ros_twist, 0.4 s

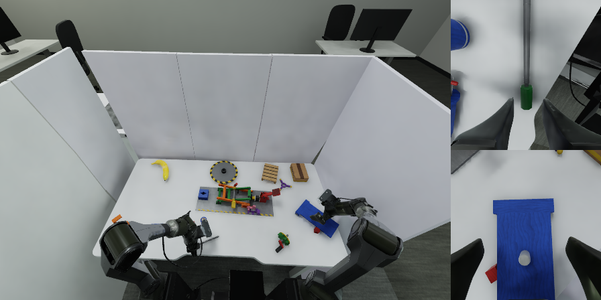R 323 -416 82, 32 32 -89, 71 -70 0, 99. L 147 183 39, -2 3 -100, -91 -41 0, 33. Camera -95 19 944, 68 4 -73, 5 -100 0

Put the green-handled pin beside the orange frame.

right_twist: {linear: {x: 0.000, y: 0.000, z: 0.000}, angular: {x: 0.00, y: 0.00, z: 0.00}}
right_gripper: {position: 0.099}
left_twist: {linear: {x: 0.000, y: 0.001, z: -0.030}, angular: {x: 0.00, y: 0.00, z: 0.00}}
left_gripper: {position: 0.032}
